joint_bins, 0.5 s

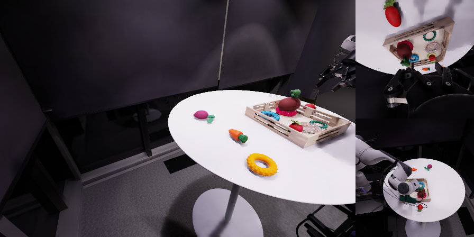R joints -56 19 15 -104 31 106 -117, 514 -288 170, 22 56 -80, -90 42 5, 69. Camera 275 565 378, 77 -40 -49, -47 -88 -3

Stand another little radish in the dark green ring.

129 186 118 191 112 133 123 202
